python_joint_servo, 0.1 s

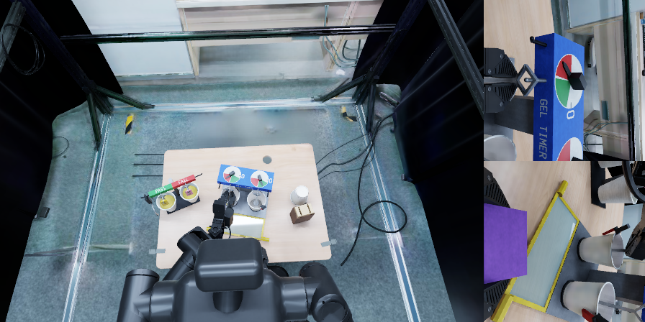R joints 48 -22 32 -115 0 3 -21, 191 -62 36, 76 27 -59, 34 -94 0, 84. L joints 8 18 -36 -120 22 35 35, 430 6 136, 84 -18 -51, -21 -98 0, 7. Camera 9 -38 1379, 42 -1 -91, -5 -100 -1
right.servo_j([0.834, -0.381, 0.567, -2.004, 0.007, 0.044, -0.364])
right.gripper.move(0.084)
left.servo_j([0.136, 0.310, -0.631, -2.102, 0.392, 0.609, 0.616])
left.gripper.move(0.007)

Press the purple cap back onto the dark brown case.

right.servo_j([0.897, -0.452, 0.527, -2.187, -0.022, 0.141, -0.342])
right.gripper.move(0.072)
left.servo_j([0.159, 0.317, -0.631, -2.144, 0.394, 0.624, 0.637])
left.gripper.move(0.021)
